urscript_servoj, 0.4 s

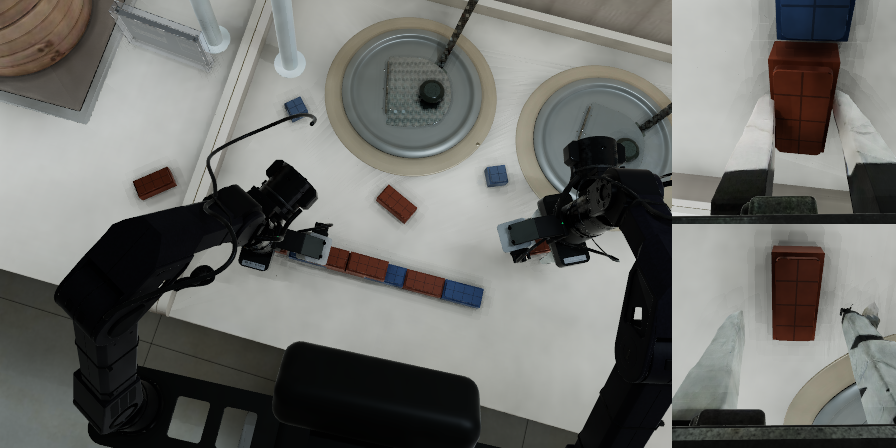R joints 10 123 -96 57 6 -104, 366 -255 52, -6 12 -99, 92 39 -1, 53. L joints -31 111 -63 29 6 63, 285 173 25, 11 -1 -99, -99 6 -11, 33. Camera 121 28 967, 22 4 -97, 20 -98 0
servoj([0.1754, 2.1395, -1.6695, 0.9957, 0.1022, -1.8134]) # right
rq_move(121) # right
servoj([-0.5411, 1.9297, -1.0925, 0.5093, 0.1112, 1.0917]) # left
rq_move(173) # left

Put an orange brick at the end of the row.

servoj([0.1724, 2.1743, -1.5772, 0.8759, 0.1120, -1.8254]) # right
rq_move(133) # right
servoj([-0.5623, 1.9428, -1.0619, 0.4651, 0.1282, 1.0716]) # left
rq_move(209) # left
